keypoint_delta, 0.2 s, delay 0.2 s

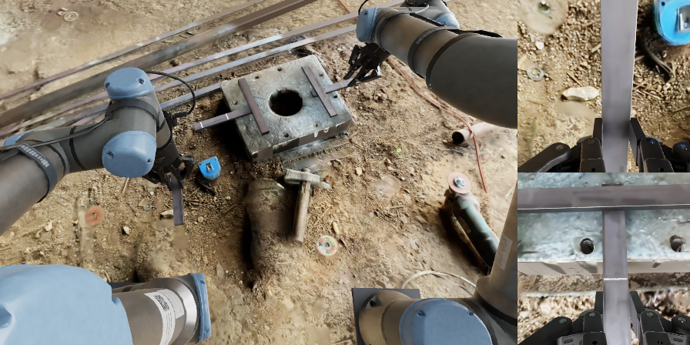R 302 744 651, -46 87 -18, -36 0 93, 25. L -213 701 268, 5 97 -24, 98 0 20, 25. Camera 831, 0 92 40, 100 -1 0

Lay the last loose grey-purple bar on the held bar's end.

R500500500491500523509500477 L509486516476500497524500507
